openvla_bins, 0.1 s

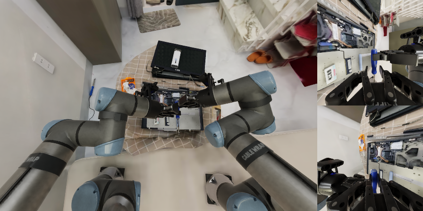R 92 0 524, -75 23 63, 67 22 71, 21. L 77 39 508, 78 19 59, 62 -26 -74, 42. Camera 628, -3 -32 -95

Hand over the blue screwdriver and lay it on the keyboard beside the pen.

139 132 132 129 148 121 0 115 125 118 128 128 128 124
